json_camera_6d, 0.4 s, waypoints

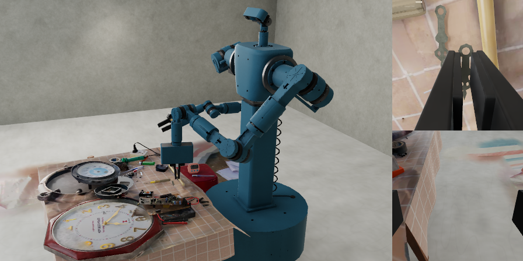R -194 -19 2294, -88 44 -19, -36 -33 87, 72. L -87 206 1837, -1 94 35, 99 -4 14, 7. Camera 867, 0 -94 -34
{"right": {"position": [-0.194, -0.019, 2.294], "rotation": [-0.319, -0.835, -0.449, -0.360, -0.331, 0.872], "gripper": 0.072}, "left": {"position": [-0.087, 0.206, 1.837], "rotation": [-0.147, -0.351, 0.925, 0.989, -0.044, 0.141], "gripper": 0.007}}

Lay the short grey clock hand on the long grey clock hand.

{"right": {"position": [-0.192, -0.017, 2.294], "rotation": [-0.320, -0.834, -0.449, -0.360, -0.331, 0.872], "gripper": 0.072}, "left": {"position": [-0.098, 0.229, 1.845], "rotation": [-0.125, -0.351, 0.928, 0.992, -0.039, 0.119], "gripper": 0.002}}
